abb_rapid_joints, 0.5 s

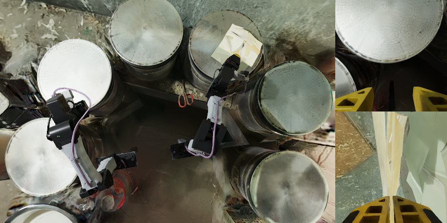R joints -30 97 51 32 12 93, 411 -477 994, 71 -66 -24, -18 16 -97, 3. L joints 12 81 103 -86 0 -3, 280 259 1118, 42 9 -90, 25 -97 2, 40. Camera 132 -79 2111, 7 -3 -100, -17 -98 2
T_ROB_R: MoveAbsJ [-30.0,97.3,51.1,31.5,12.1,92.9], vmax, fine, tool0;
T_ROB_R: g_MoveTo 2.5;
T_ROB_L: MoveAbsJ [11.6,80.5,102.6,-86.1,-0.4,-2.7], vmax, fine, tool0;
T_ROB_L: g_MoveTo 39.5;

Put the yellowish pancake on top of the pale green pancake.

T_ROB_R: MoveAbsJ [-29.9,97.2,53.7,18.3,11.2,95.1], vmax, fine, tool0;
T_ROB_R: g_MoveTo 0.0;
T_ROB_L: g_MoveTo 39.8;
